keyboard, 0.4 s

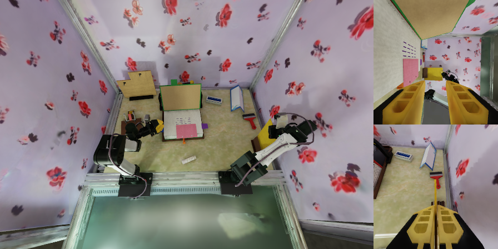R 475 710 392, 5 70 71, 100 -9 3, 3. L -156 787 459, 89 1 46, 0 -100 2, 34. Camera 963, 0 86 50, 100 0 0

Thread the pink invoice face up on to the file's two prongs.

R> a1 x3 L> x1
